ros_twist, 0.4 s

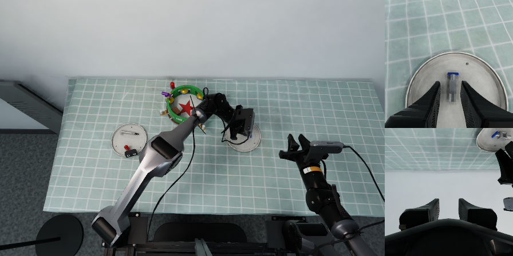R 293 -295 171, 92 0 -39, 0 100 0, 29. L 372 -160 45, -14 -64 -75, -97 23 -1, 25. Camera 36 50 851, 39 1 -92, 2 -100 0

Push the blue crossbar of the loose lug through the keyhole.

right_twist: {linear: {x: 0.000, y: 0.000, z: 0.000}, angular: {x: 0.00, y: 0.00, z: 0.00}}
right_gripper: {position: 0.030}
left_twist: {linear: {x: -0.001, y: 0.000, z: -0.001}, angular: {x: 0.00, y: 0.00, z: 0.00}}
left_gripper: {position: 0.026}
